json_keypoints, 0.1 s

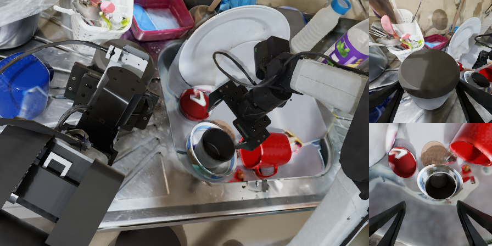R 364 -293 -10, 9 3 -100, -85 -51 -9, 97. L 400 -23 95, 81 -42 -41, -44 -90 5, 97. Camera 2 203 695, 42 -45 -79, -21 -89 40
{"right": {"points": [353.7, -296.8, 109.5, 414.3, -262.7, -4.6, 314.0, -322.6, -15.4]}, "left": {"points": [302.9, 26.8, 144.1, 374.7, -75.8, 98.1, 426.0, 29.0, 92.6]}}

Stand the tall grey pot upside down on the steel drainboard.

{"right": {"points": [349.5, -296.9, 97.6, 399.3, -265.2, -22.4, 297.3, -324.9, -22.3]}, "left": {"points": [307.1, 32.2, 141.5, 389.0, -50.7, 93.4, 422.2, 18.8, 91.9]}}
